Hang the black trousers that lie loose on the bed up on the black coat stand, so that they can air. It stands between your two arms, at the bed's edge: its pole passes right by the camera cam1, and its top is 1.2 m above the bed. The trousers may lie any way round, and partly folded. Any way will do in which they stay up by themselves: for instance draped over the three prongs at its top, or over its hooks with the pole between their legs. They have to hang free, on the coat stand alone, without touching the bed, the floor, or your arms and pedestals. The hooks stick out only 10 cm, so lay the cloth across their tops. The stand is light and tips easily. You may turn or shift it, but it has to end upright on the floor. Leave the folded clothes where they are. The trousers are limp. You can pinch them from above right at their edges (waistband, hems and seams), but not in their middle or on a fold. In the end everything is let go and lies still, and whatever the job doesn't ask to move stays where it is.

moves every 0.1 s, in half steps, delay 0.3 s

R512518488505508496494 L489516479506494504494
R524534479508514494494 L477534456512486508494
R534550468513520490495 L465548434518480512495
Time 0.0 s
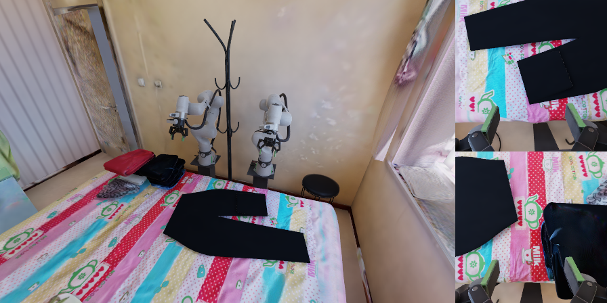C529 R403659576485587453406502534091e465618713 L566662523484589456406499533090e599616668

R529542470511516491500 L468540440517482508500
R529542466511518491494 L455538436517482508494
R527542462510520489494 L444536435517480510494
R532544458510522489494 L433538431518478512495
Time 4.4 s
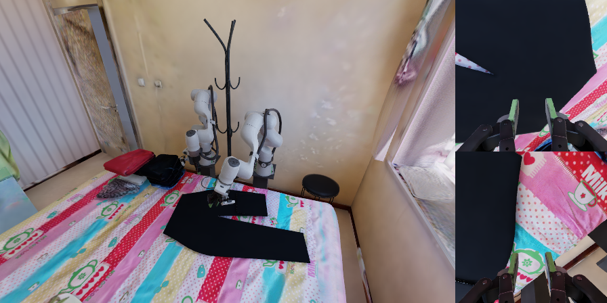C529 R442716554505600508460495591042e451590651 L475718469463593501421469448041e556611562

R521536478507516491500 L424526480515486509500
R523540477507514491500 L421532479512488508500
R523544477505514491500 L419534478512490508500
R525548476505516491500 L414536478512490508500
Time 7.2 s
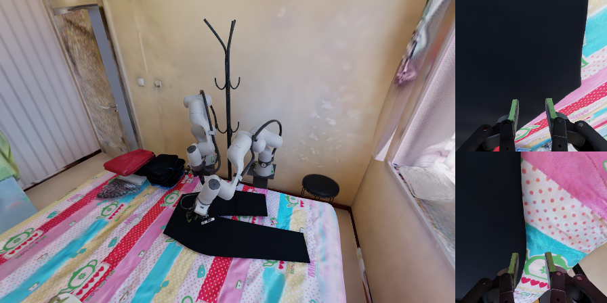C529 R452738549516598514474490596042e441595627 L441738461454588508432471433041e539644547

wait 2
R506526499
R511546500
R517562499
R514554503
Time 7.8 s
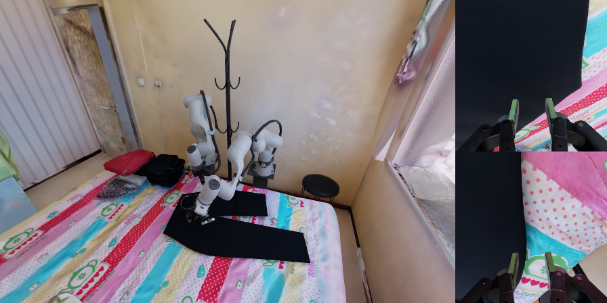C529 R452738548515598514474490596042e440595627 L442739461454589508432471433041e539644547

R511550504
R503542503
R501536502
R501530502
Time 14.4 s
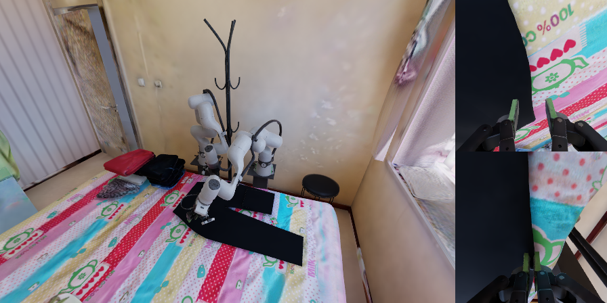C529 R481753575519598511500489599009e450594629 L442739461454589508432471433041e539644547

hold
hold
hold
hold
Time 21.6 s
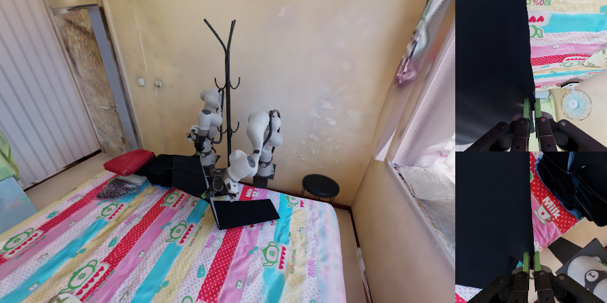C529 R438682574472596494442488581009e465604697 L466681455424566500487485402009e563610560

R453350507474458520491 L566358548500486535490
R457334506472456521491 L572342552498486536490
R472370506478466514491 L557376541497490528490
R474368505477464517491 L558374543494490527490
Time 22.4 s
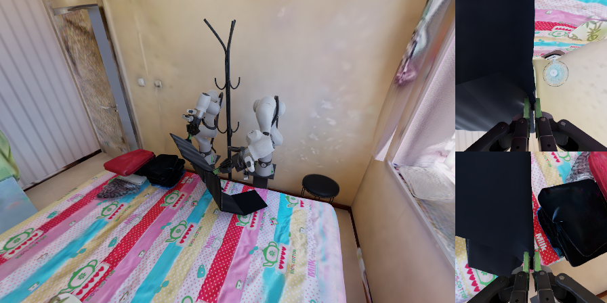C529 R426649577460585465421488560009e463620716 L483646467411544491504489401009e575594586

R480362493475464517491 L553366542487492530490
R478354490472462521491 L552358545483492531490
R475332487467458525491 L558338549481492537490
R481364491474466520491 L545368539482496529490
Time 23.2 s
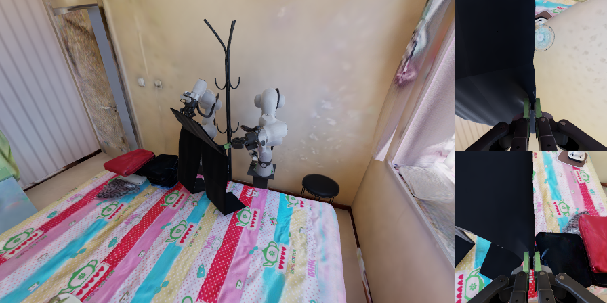C529 R419616576461568438409482538009e456626723 L497613479404519480517485403009e579590610

R487356495472468521491 L540358548474498526490
R487346495471468523491 L541350550472498527490
R487324495466466528491 L544332557468500531490
R488356497473472523491 L533364547474500524490
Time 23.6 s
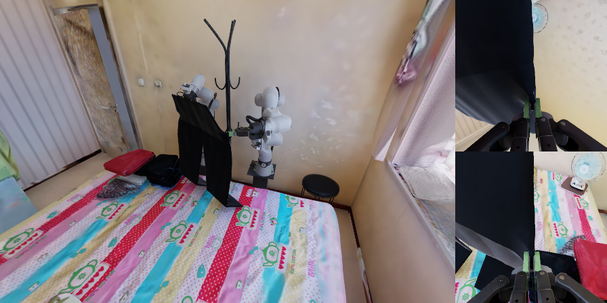C529 R417599575464557426407477528009e451627723 L503597485403506476522479405009e581590620

R488350497473474523491 L535360550472502525490
R485340496472474525491 L536350552468502527490
R485320496466474528491 L540330557464502528490
R483352496472480521491 L531358546471502523490
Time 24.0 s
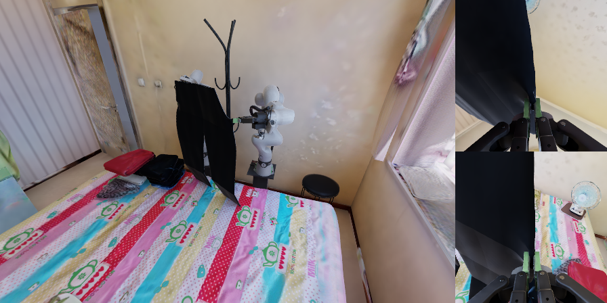C529 R417583575469545416406471519009e446626724 L509580491403495474526473407009e583591627

R482346499472480521491 L531350547468502522490
R484334503468480522491 L528340549466504523490
R485358504473484518491 L521366539471504519490
R484346509471484519491 L523352544469504520490
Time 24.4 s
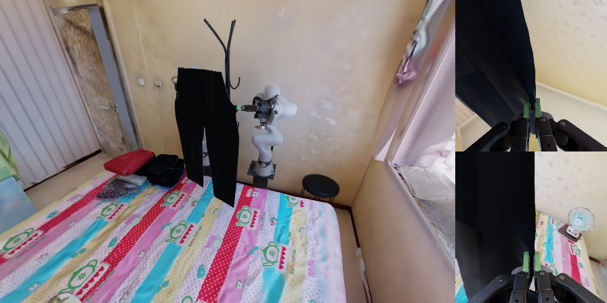C529 R417566575473533410408463514009e441625722 L513565497405483475530466411009e584592632

R486334513469486520491 L526342550467506521490
R483358512472488516491 L520366541470506517490
R483346516470488517491 L522354547469506518490
R481380511476492515491 L517388534476504515490
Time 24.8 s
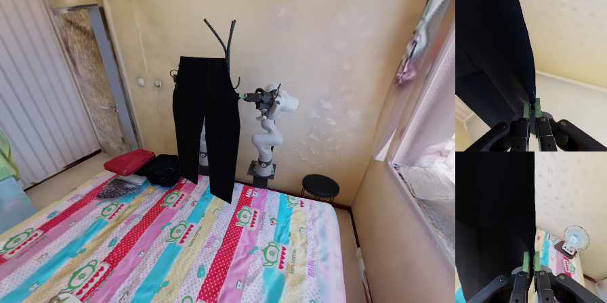C529 R417553575477523406410458512009e437622721 L516551501406476476532461414009e585593634

R478404509481494511491 L515412524479504511490
R477428508486496508491 L511438515484504509490
R477442508487498506491 L509450511486504508490
R475446508487498506491 L508454509486504508490
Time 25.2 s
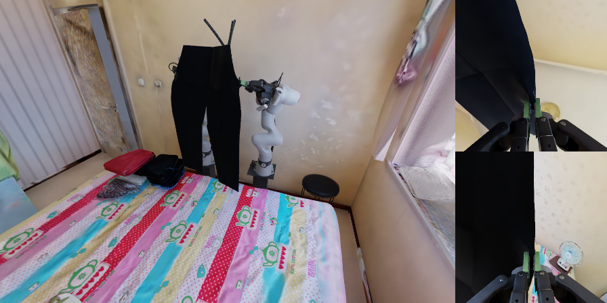C529 R418540576480514403412453511009e435620718 L518538506407469480533455417009e586593634

R476448510487498506491 L508454509486504508490
R480456509489498505491 L507462506490502507490
R485470506493498503491 L504474498493502503490
R493482503 L502488495
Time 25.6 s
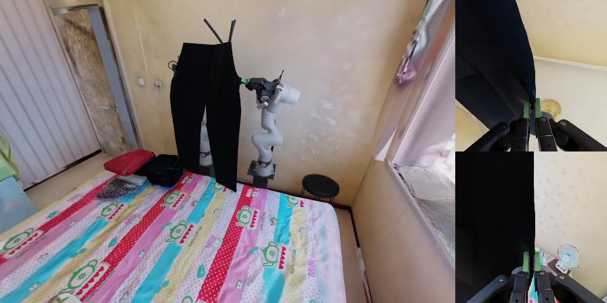C529 R418536576480511403413452512009e434619717 L519535508408467481534453418009e586593634

R496492502 L501498493
L501504493
L503504497
R500500504 L502504499
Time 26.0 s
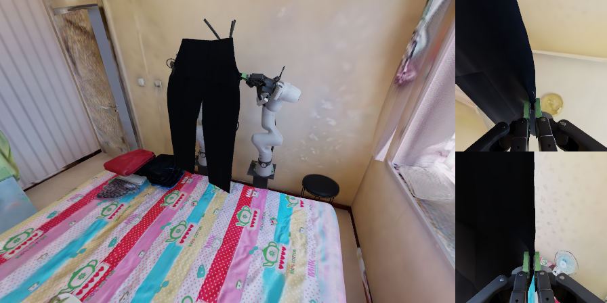C529 R415532577481507402414451513009e432618716 L519530509408464484533451420009e586593633

R500500504 L503502501
R500502504
R500502504
R499502503
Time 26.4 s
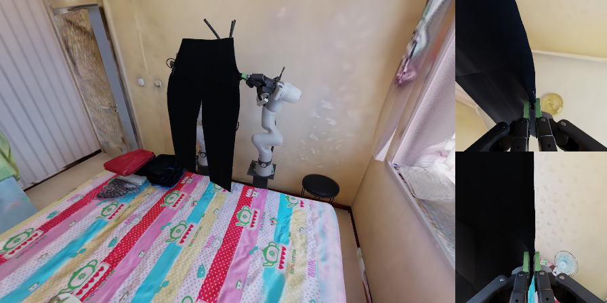C529 R416531577482507402414451513009e432618716 L519530508408464484533451420009e586593632

R499502503
R499502503
R499502503
R499504503
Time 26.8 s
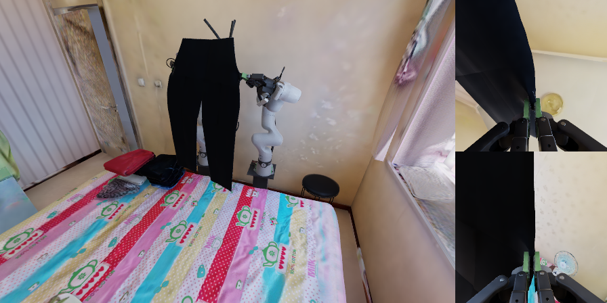C529 R416531577482507402414451513009e432618716 L519530508408464484533451420009e586593632

R499504503
R499504503
R499504503
R501504502 L501504502
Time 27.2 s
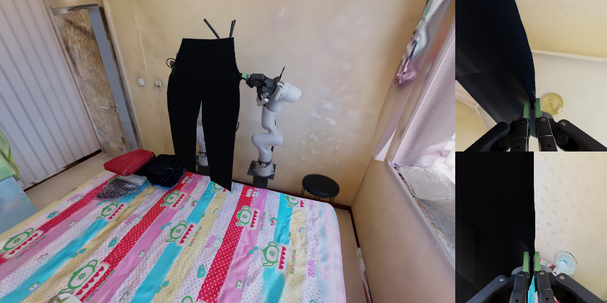C529 R415531577481507402414451513009e432618716 L519530508408464484533450420009e586593632

R501504502 L501504502
R503504501 L500504500
R502504499 L500504500
R502504499 L500504500
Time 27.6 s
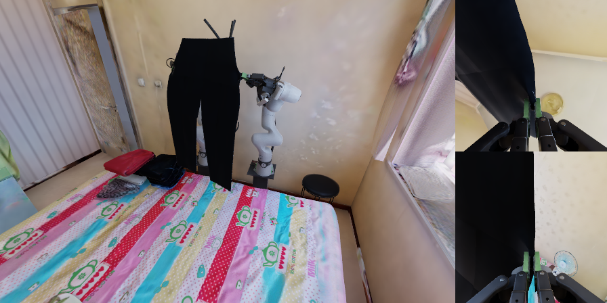C529 R415531577481507402414451513009e432618716 L519530508408464484533450420009e586593632

R502504499
hold
hold
hold
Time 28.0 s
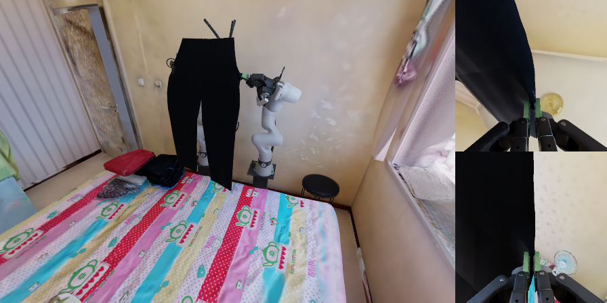C529 R415531577481507402414451513009e432618716 L519531508408464484534451420009e586593632

hold
hold
hold
hold
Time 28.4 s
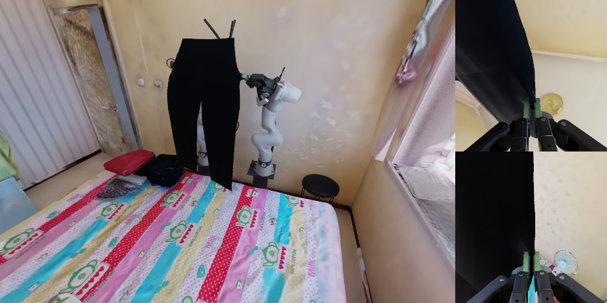C529 R415531577481507402414451513009e432618716 L519531508408464484534450420009e586593633

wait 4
R501474506496498502491 L504474509497500503490
R502450510492498506491 L508450518492500506490
R503426516486496508491 L512426528488502507490
R503408518483496512491 L513410531484502509490
R505380522478494516491 L518384538481504512490
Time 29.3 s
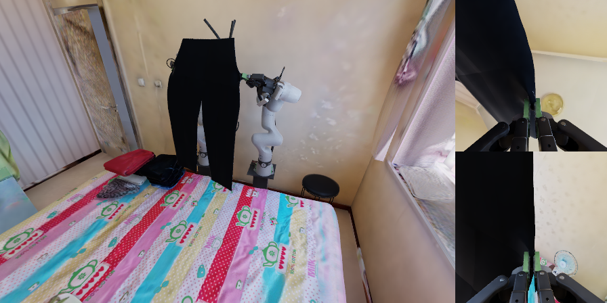C529 R415531578481507402414451513009e432618716 L519530509408464484534450420009e586593633

R508356523476492519491 L521364543478504514490
R510338528474492520491 L523348549474506516490
R511332530472492521491 L524342551472506516490
R512330532473492523491 L522340551472508516490
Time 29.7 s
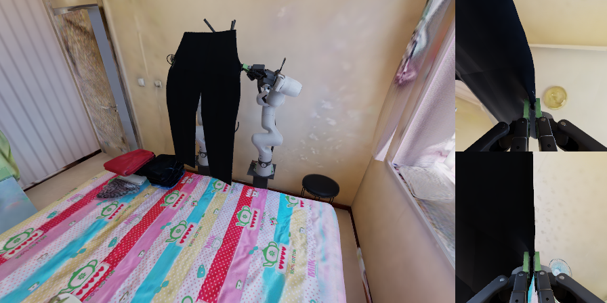C529 R416518583482495402416448518009e432617715 L521516516409460487535444425009e587593633

R513332536472492521491 L521342550472510516490
R515334539471490523491 L523344553470510515490
R516336543471490523491 L524344557470510515490
R519340549469490524491 L528350564467510514490
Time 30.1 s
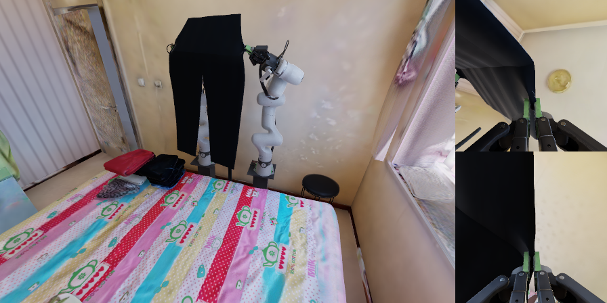C529 R417499590485482403421444523009e430613711 L525497526411454493538437433009e587592631

R521344554468488527491 L530354570465510515490
R525354559469488529491 L534368575461510517490
R529362562467488529491 L538380577460510517490
R531382561469490529491 L539404575460508517490
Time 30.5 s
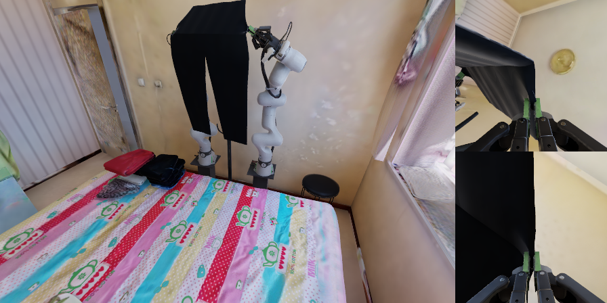C529 R421475601492464407427439530009e426608704 L530474539415448504541428444009e587591624

R531398561469492529491 L537424571460508517490
R525420548474494524491 L531446556465508515490
R528434551472494525491 L532462558463508516490
R533440557470494526491 L535472561462506518490
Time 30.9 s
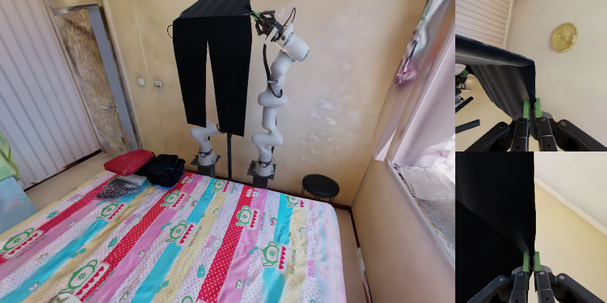C529 R425461611502451413434434536009e422606698 L535460551418444513546423456009e587590619

R528454545476496521491 L529482546470506515490
R531464547475496522491 L533492551469506518490
R534468555473494523491 L536500559467506521490
R539478561471494523491 L541508565466504521490
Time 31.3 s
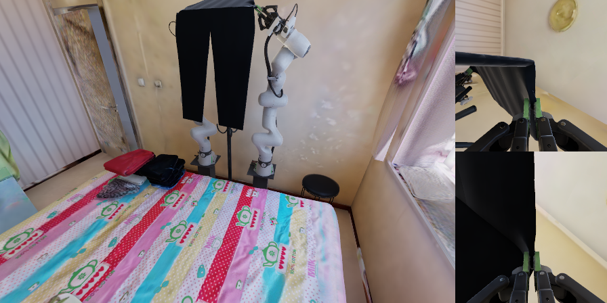C529 R430452622511439421442432545009e418605695 L541454562423441524552420470009e588590617

R538488564473494523491 L544518566468504522490
R533504557478494520491 L542530558474504520490
R530516550483494516491 L541540550480504519490
R523524538490494513491 L535548537486506517490
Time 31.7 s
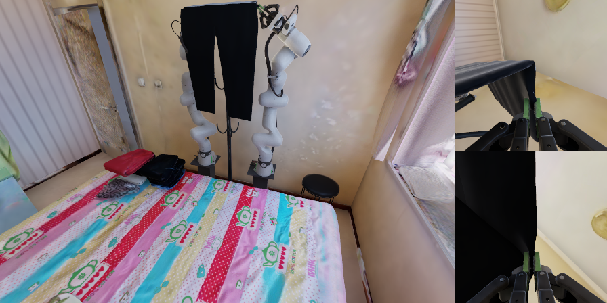C529 R434448630517431429448433553009e416605694 L544452570427440532557420481009e589590619

R519530529494494511491 L532556530491506515490
R515532520498494510491 L527560521495506513490
R511532515499494509491 L523562518497506514490
R508524508501494506491 L518548512498506512490
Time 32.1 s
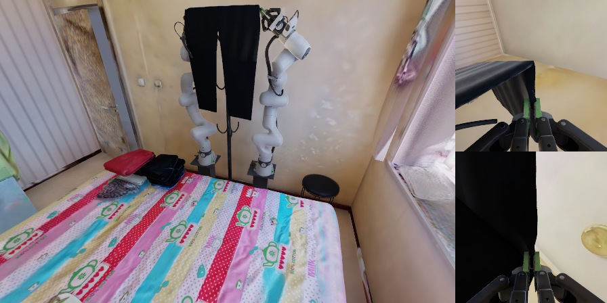C529 R439448638522427436453434559009e413607695 L548456578430439537562422489009e591592627

R506522504502494506491 L513546510500508511490
R505520502502494506491 L508544509499508509490
R504520500504494505491 L508542508499508509490
R504516498504494505491 L505532507499508507490
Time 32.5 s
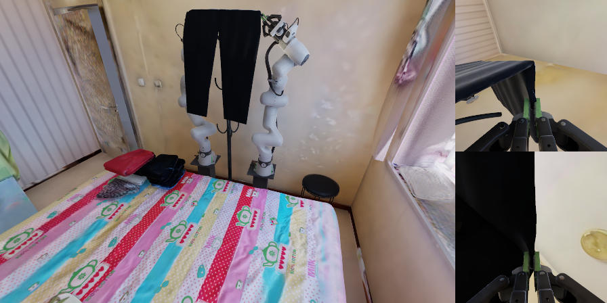C529 R441452640524427436455433559009e411610698 L551463581432437537565425490009e594595636

R504516498504494505491 L506528508499508507490
R504516498504494505491 L506526508499508507490
R504516498506494504491 L506528508499508507490
R504516498506494504491 L506528508499508507490
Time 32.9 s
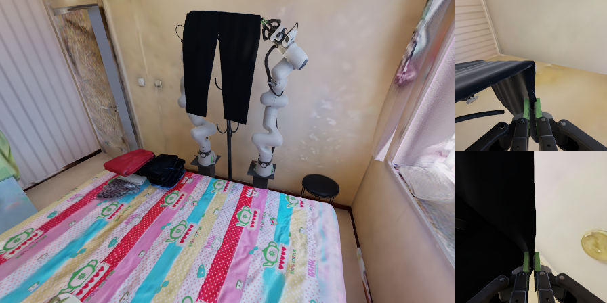C529 R441453641525427436456432559009e410611699 L551466581433435536566426489009e595596640

R504516498506494504491 L506528508499508507490
R504514498506492504491 L508522508499508507490
R504512498505492502491 L508516508498508505490
R504510498503492503491 L508510508496508506490
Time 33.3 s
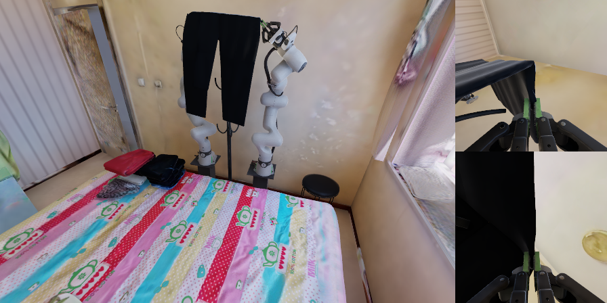C529 R441455641525428435457432559009e409612700 L551470581433434535566426488009e596598643

R504508498503494503491 L508506508496508506490
R504506498503494503491 L508504508496508506490
R504506498503494503491 L508504508496508506490
R504504498503494503491 L508504508496508506490
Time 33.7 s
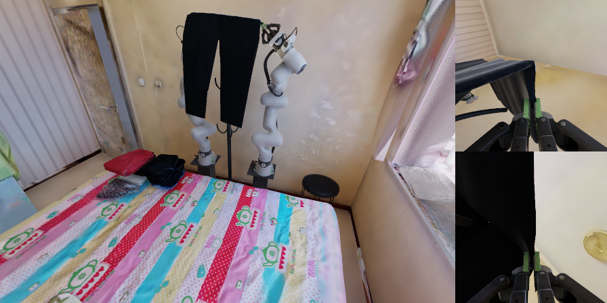C529 R441455641525429435457431558009e409613700 L551471581434434535567426487009e597598644

R503504501 L508502508497506503490
L508500508
L507498506
L506498504
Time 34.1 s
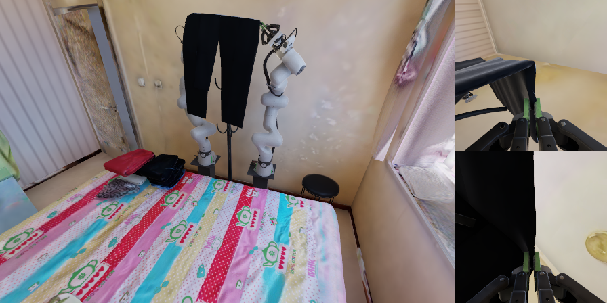C529 R441456641528430434457430557009e407613699 L551472581436433537568428487009e597598644

hold
hold
R498498496
R498498496
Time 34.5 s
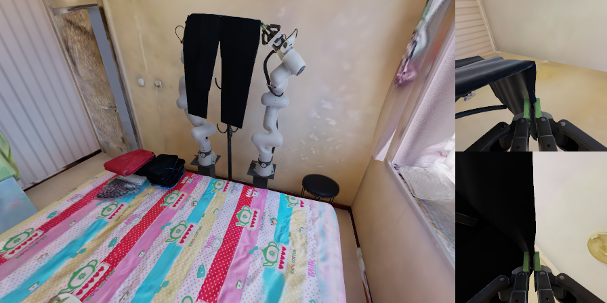C529 R442456641529430434456429556009e407613699 L552472582436433538568428487009e598598644

R498498496
R498498496
R498498496499500498532 L499500498500500500532
R498498496499500498532 L499500498500500500532
R498498496499500498530 L499500498500500500530
